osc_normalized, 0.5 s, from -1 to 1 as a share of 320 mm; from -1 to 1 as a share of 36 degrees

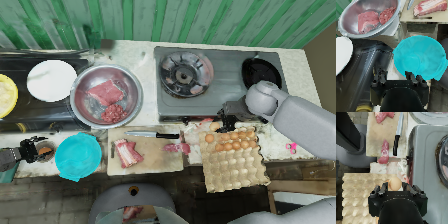R 371 -329 303, -1 15 -99, 100 7 0, 40. L 340 360 157, 39 -41 -83, -91 -34 -26, 53. Camera 147 20 1137, 32 -17 -93, -6 -99 16

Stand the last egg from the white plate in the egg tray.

[-0.024, -0.190, -0.228, -0.203, -0.089, 0.033, 0.41, -0.058, 0.214, -0.203, 0.121, 0.313, -0.023, -0.06]
